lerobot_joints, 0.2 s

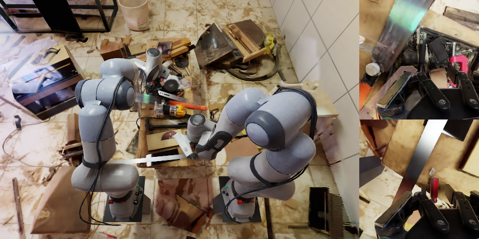R joints -24 7 59 -165 -29 167 122, 249 -68 18, 0 0 -100, 85 53 0, 42. L joints 0 38 -13 -100 21 143 39, 681 173 54, 14 7 -99, 90 40 15, 48. Camera -164 11 1118, 48 0 -88, 0 -100 0
{"right_j1.pos": -23.5, "right_j2.pos": 6.8, "right_j3.pos": 59.5, "right_j4.pos": -164.5, "right_j5.pos": -29.2, "right_j6.pos": 166.6, "right_j7.pos": 122.0, "right_grip.pos": 47, "left_j1.pos": -0.2, "left_j2.pos": 37.6, "left_j3.pos": -13.3, "left_j4.pos": -100.3, "left_j5.pos": 21.3, "left_j6.pos": 142.7, "left_j7.pos": 39.4, "left_grip.pos": 54}

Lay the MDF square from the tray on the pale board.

{"right_j1.pos": -23.5, "right_j2.pos": 6.8, "right_j3.pos": 59.5, "right_j4.pos": -164.5, "right_j5.pos": -29.2, "right_j6.pos": 166.6, "right_j7.pos": 122.0, "right_grip.pos": 48, "left_j1.pos": 0.4, "left_j2.pos": 42.6, "left_j3.pos": -14.9, "left_j4.pos": -90.3, "left_j5.pos": 16.1, "left_j6.pos": 134.4, "left_j7.pos": 40.0, "left_grip.pos": 53}
